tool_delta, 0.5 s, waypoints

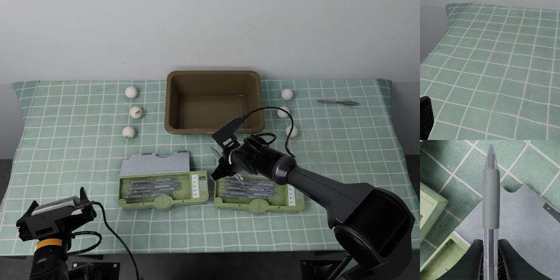R 59 778 290, -17 96 22, 78 0 63, 10. L -339 689 168, -31 43 85, 95 5 32, 99. Camera 871, 1 91 43, 100 -1 0

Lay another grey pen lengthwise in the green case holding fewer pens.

R540423517514499453493 L500500500500500500501
